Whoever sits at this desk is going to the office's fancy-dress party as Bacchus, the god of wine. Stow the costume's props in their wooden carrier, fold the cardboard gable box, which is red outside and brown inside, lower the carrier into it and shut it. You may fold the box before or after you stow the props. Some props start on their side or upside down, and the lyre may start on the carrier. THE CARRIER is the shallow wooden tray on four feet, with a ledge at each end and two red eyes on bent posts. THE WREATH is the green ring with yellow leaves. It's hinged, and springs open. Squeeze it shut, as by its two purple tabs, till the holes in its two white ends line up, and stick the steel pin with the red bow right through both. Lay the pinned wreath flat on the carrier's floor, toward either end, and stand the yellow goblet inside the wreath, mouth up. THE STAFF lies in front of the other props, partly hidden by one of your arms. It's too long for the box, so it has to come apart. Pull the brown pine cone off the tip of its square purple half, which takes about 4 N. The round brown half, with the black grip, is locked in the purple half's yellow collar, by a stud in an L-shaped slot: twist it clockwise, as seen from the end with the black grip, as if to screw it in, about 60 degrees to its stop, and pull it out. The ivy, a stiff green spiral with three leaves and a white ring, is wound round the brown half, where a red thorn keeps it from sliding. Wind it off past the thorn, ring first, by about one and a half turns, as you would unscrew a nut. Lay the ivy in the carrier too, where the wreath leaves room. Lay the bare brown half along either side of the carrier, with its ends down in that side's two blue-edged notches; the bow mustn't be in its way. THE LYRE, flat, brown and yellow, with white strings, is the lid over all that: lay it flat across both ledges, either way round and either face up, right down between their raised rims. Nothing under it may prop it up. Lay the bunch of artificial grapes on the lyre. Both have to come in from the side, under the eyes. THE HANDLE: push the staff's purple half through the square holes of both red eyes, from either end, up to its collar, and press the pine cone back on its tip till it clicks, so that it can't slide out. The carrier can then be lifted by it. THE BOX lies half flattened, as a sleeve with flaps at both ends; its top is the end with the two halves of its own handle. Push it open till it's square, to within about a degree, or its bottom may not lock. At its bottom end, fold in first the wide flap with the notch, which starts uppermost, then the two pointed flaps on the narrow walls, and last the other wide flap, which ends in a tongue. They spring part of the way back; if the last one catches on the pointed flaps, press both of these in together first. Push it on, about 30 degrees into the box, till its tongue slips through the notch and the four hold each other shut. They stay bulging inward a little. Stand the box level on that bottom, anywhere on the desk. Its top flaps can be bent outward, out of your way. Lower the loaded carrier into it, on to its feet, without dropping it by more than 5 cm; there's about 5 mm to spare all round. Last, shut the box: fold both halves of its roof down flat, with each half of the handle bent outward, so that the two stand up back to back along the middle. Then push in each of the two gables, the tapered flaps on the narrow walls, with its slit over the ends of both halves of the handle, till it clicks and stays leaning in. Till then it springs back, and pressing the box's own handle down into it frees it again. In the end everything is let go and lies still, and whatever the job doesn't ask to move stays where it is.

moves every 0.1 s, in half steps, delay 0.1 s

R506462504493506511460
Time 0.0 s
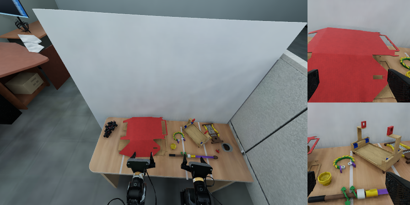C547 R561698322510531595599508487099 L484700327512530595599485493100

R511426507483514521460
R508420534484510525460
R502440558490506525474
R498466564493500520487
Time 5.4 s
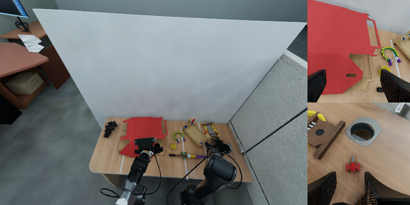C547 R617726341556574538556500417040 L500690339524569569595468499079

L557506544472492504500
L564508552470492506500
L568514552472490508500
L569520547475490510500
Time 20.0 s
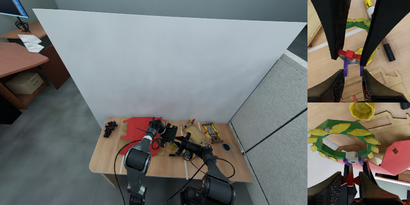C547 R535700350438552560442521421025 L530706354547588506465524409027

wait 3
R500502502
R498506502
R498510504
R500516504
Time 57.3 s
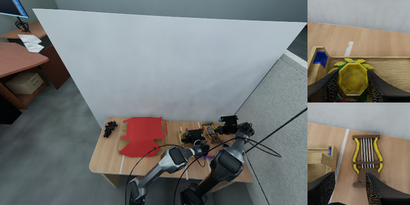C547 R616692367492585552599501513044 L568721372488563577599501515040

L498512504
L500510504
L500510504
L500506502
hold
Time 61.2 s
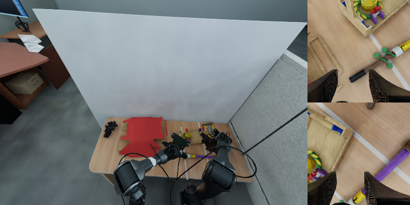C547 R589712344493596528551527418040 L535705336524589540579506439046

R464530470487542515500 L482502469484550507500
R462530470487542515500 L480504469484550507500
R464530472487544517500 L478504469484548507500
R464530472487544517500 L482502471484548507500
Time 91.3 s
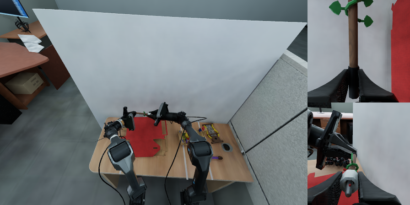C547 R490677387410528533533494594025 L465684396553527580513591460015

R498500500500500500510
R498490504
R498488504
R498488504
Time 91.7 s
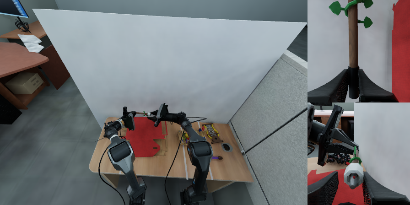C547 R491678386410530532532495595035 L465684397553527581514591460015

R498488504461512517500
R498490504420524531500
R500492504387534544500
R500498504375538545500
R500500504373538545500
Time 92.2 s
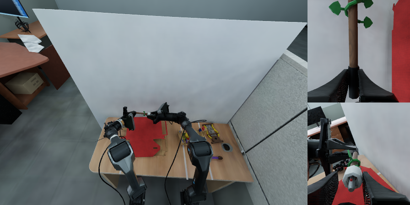C547 R490677386410528532542547578035 L465684397553527581514591460015

R500500504373538545500
R500502502373536545500
R500502502373536545500
R502502502373536545500
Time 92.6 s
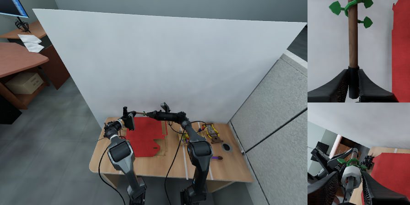C547 R490677386409528532534593516035 L465684397553527581514591461015

R502504504373538543500
R502504504373538543500
R502504504371538545500
R502504504373536545500
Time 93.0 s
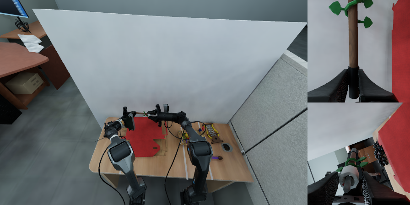C547 R490677386410528532507584446035 L465684396553527580514591461015

R502504502373536545500
R502504502371538545500
R502502504371538545500
R502502504371538545500
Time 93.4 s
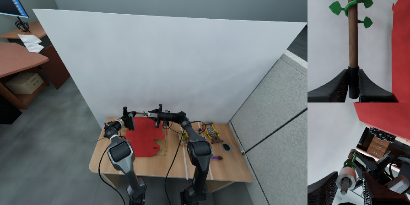C547 R490677385410528532476527407035 L465684396553527580514591460015

R502502502371538547500
R502502502369538547500
R502502502369538547500
R502504502410526532500
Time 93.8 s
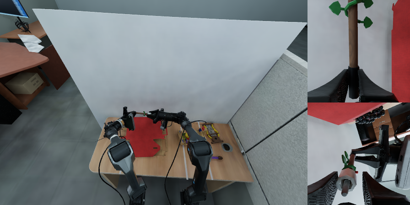C547 R490677385409528532459455421035 L465684396553527580514591460015

R502504502451516517500
R502504502482506505500
R502504502490504503500
R502504502494504502500
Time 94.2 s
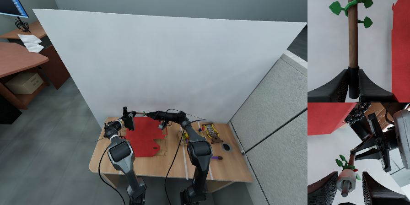C547 R490677385409528531458438434035 L465684396553527580514591460015

R502504502
R502504502
R502504502
R502502502
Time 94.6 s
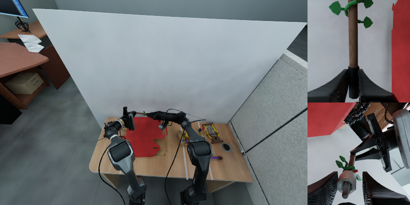C547 R490677385409528531458437435035 L465684396553527580514591460015

hold
hold
hold
hold
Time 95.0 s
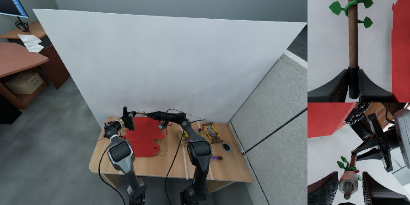C547 R490678386409528532458436436035 L465684396553527580514591460015

hold
R502498500500500500476
R502498500500500500476
R500498500500498500487
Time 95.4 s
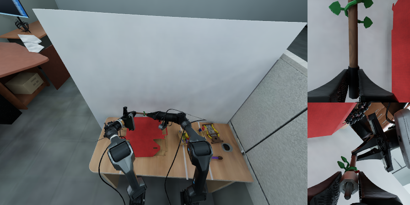C547 R490678386409528532458436436022 L465684396553527580514591460015

R500498500500498500489
R502498500500500500489
R500498500500498500489
hold
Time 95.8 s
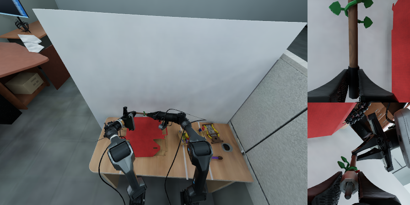C547 R490678386410528532458436436023 L465684396553527580514591460015

hold
hold
hold
hold
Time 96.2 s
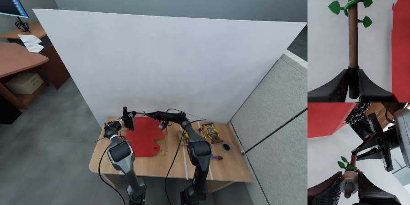C547 R490677386409528532458436436023 L465684396553527580514591460015

R500500500541488485490
R500500500582476470490
R500500500614468460490
R498500500625464455490
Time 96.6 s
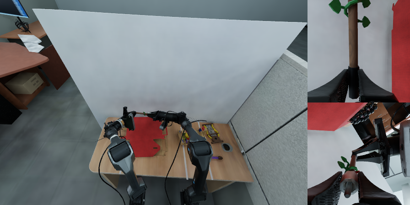C547 R491678386410528532459466415023 L465684396553527580513591461015

R498500498627462455490
R498500498627462455490
R502498496602470465490
R506496494576476473490
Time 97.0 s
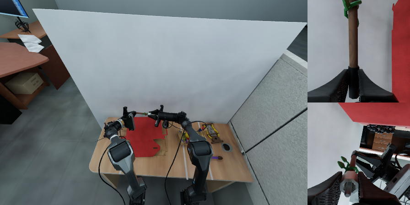C547 R491678386410528533478535409023 L465684396553527580514591461015

R504498494584474470490
R502498494604468463490
R500498494623464456490
R498498494627462453490
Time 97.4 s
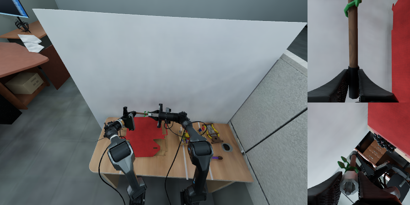C547 R492678387410528533500577436023 L465684396553527580513591461015

R495500492629462453490
R496500494631462451490
R501500492606468461490
R507498491580476471490
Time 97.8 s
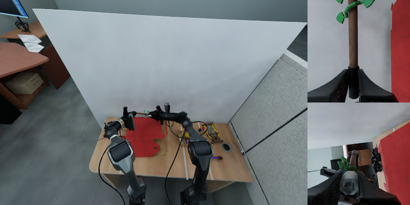C547 R493677387410527533529596500023 L465684396553528580512591460015

R505498492586474468490
R503500492606470461490
R501500492621464454490
R499502492629464451490
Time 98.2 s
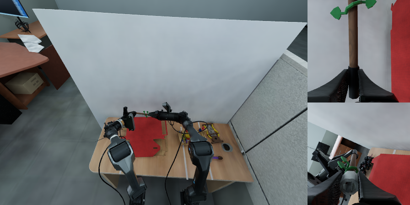C547 R493676387409527533541576551023 L465684396553528580512591460015

R500502494629464451490
R500504494631464451490
R504504494604472461490
R510504493576480471490
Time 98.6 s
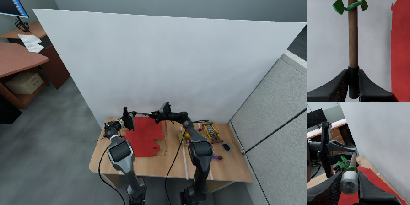C547 R493675386409527532536513592023 L465684396553527580513591460015

R508504493541490483490
R506506496519496491490
R504506496508498495490
R504506496
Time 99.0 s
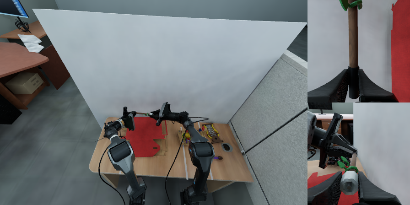C547 R493675386409527532532496595023 L465684396553527580513591460015

R504508496
R504508496
R504506496
R502506498
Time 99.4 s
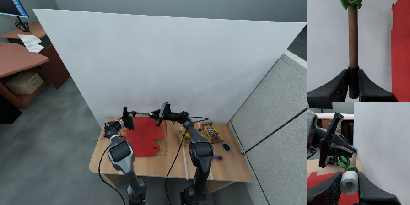C547 R494675385409527532532494595023 L465684396553527580513591460015

R500508498
R500506498
R500506498
R500504500
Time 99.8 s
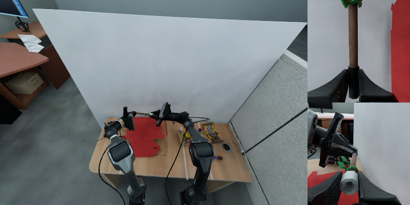C547 R494675385409527532532494595023 L465684396553528580512591460015

R498504500
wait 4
R500502500498500500514
R500502500498500500514
R500502500500500500510
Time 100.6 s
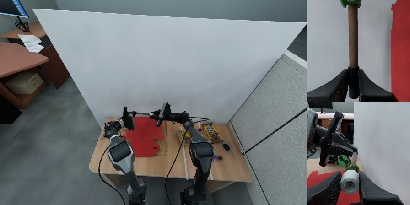C547 R494676385410528532532494595034 L465684397553527581515590460015

R498494504 L500504498
R498492504 L502504496
R500492504 L502504498
R500492504459514517500 L502504498
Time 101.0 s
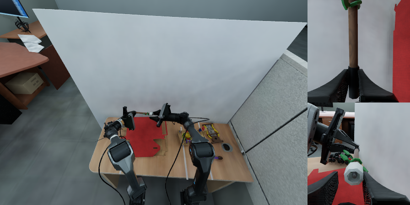C547 R494676385410529532532495595035 L465684397553526581515591461015

R500494504418526530500 L502504498
R500494504387534542500
R500494504377538544500
R498496502375536545500
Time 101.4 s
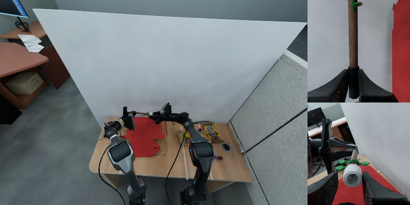C547 R494676385410528532542548577035 L465684396553527581514591461015

R498494502375536545500
R500496502375536545500
R500496500377536544500
R500496498377534544500
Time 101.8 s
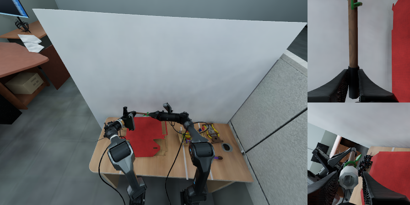C547 R494677386410528533534593515035 L465684396553527580513591461015

R500496498375534545500
R498496496375534545500
R498496496373534545500
R500496496375534545500
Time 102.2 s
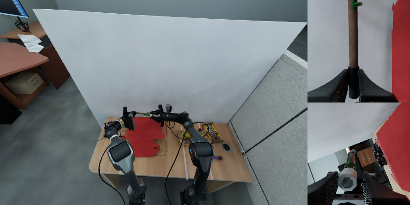C547 R494677385410528533506583445035 L465684396553527580513591461015

R500496496375534547500
R498496496375534547500
R498496496375534547500
R498496496373534547500
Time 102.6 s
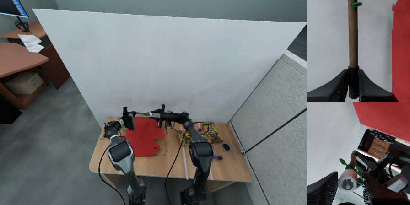C547 R494677385410529533474527407035 L465684396553527580513591461015

R498496494373534547500
R498496494371536549500
R498494496371536549500
R498494494412524534500
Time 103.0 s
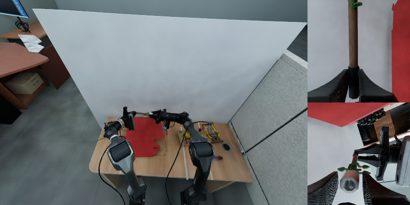C547 R494677385410529533457454422035 L465684396553527580513591461015

R500496494453512519500
R500496494484502507500
R498496494494500504500
R498494494
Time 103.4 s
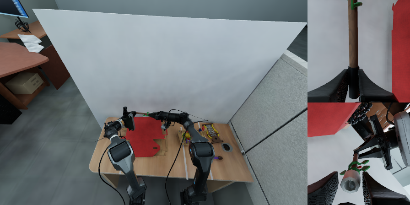C547 R494677385410529533457437435035 L465684396553527580513591461015

R498494496
R500496496
R500496496
R500496496
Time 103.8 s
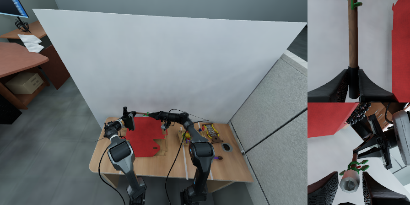C547 R494677385409528532458436436035 L465684396553527580513591461015

hold
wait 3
R500498500543488485500
R500498500586476468500
R500498500578478473500
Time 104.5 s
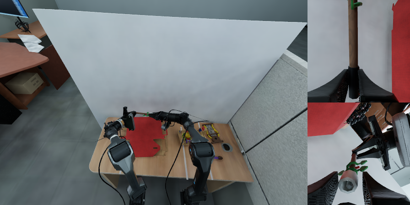C547 R494676384409528532458450424035 L465684396553527580513591461015

R500500500547486483500
R500500500518494493500
R500500500506498496500
hold
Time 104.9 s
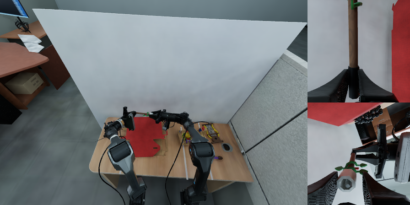C547 R494676384409527532460468414035 L465684396553527580513591461015

R502502502504500498475
R502500502504500498475
R502500502502500498487
R500500502502500498489
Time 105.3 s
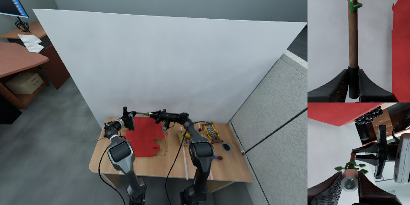C547 R494676384409528532460469414023 L465684396553527580513591461015

R500500502502500498489
R500500502502500500489
hold
hold
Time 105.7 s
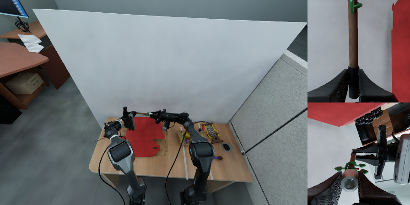C547 R494676384409528532460470413023 L465684396553527580513591461015

hold
hold
R500500502533490488490
R500500502568480475490
R500500502594472468490
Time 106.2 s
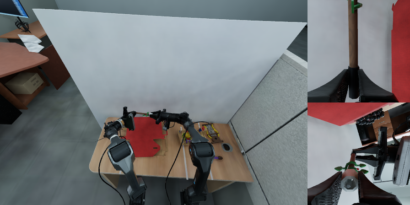C547 R494677384410528532463485408023 L465684396553527580513591461015

R500500502604470463490
R498500500608468463490
R498500500608468463490
R502498500588474470490
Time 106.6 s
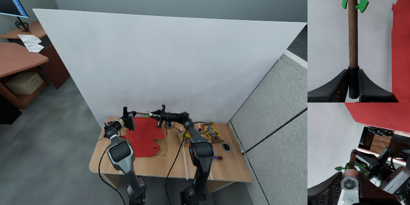C547 R495677385410529532483545412023 L465684396553527580513591461015

R506498498569480477490
R504498498539488487490
R504498498520494493490
R502498498506496498490
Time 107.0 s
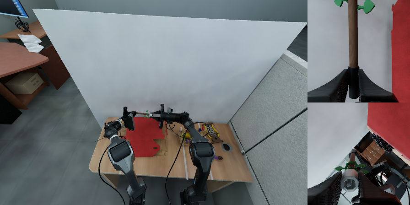C547 R495677385410528532495569427023 L466684396553527580513591461015

R502498498
R502498498
R502498496
R502498498
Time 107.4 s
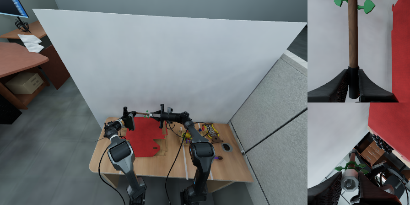C547 R495677385410529532496569428023 L466684396553527580513591461015

hold
hold
hold
R510496493 L484504503
R517494491 L472506508
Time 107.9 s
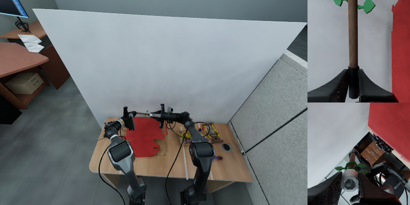C547 R496676385410529532497569428023 L466684396554527580513591461015

R523492488 L463508513
R523492488 L461508511
R519496489 L472506508
R509502491 L490502503
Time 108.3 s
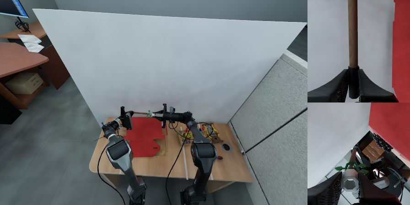C547 R500674384409528532496570429023 L459686399551528581515590460015

R508504493 L496500500502506502490
R508504493 L496498500502506500490
R512504493 L494498500502506500490
R512504495 L492498503504508502490
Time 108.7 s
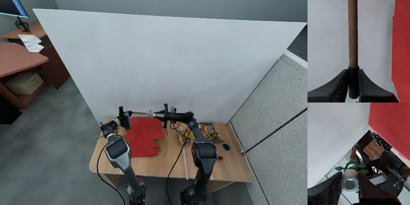C547 R501674383409527531497570429023 L457687399551528582516590459015

R512504495 L494498500504508502490
R506506496 L500498500504508502490
R502506496 L506496498504506502490
R500508498 L508494495504506502490
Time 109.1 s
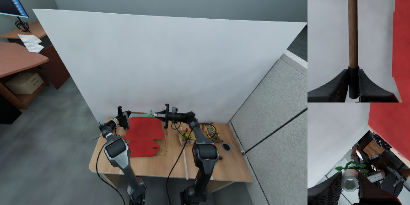C547 R503673382409527531497570429023 L455687400551528581516590459015

R500508498 L508494495504506502490
R500508498 L510494495504506502490
R500508498 L510494495504508502490
R500506500 L508496497502506502490
L504496498
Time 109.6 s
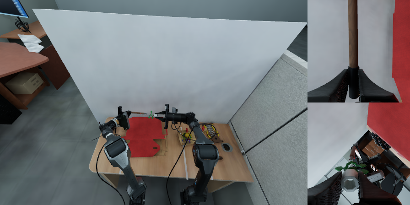C547 R503674382409528531497569428023 L456687400552527581515590460015

hold
hold
hold
hold
